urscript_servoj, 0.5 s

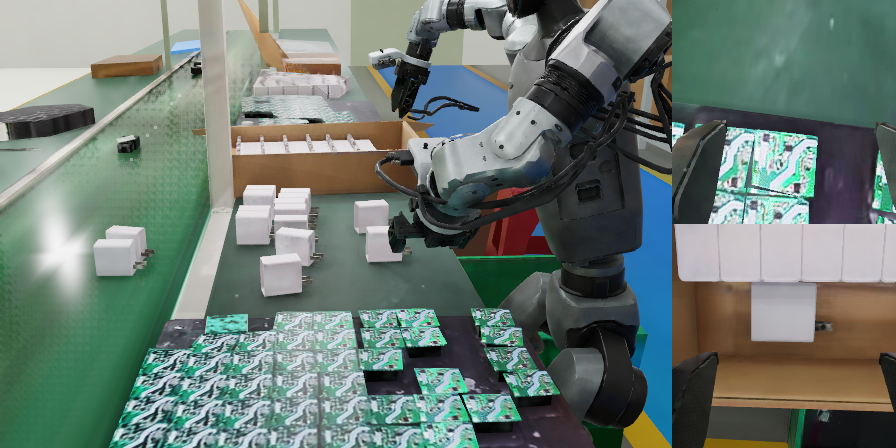R joints -78 -103 80 36 53 37 69, 221 -431 148, 30 6 -95, 21 -98 0, 65. L joints -33 125 -70 -12 -65 -35 -55, 167 219 110, 17 -69 -70, -97 -26 1, 62. Camera 181 985 404, 11 -94 -33, -99 -12 0
servoj([-1.3667, -1.7977, 1.4033, 0.6286, 0.9299, 0.6486, 1.2073]) # right
rq_move(52) # right
servoj([-0.5753, 2.1757, -1.2207, -0.2066, -1.1366, -0.6041, -0.9549]) # left
rq_move(62) # left

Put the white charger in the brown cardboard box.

halt
